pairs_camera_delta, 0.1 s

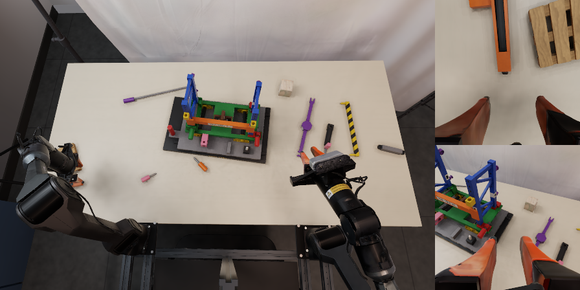R 249 25 714, -20 -62 76, 96 -28 2, 28. L -496 99 933, 4 40 92, -16 -90 40, 47. Camera 980, -3 -33 -94

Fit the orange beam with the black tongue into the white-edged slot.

R: position x=+0 y=+0 z=+0 | L: position x=-56 y=+20 z=+4 rotation rx=+3.9 ry=-1.7 rz=-2.0 grip=+1
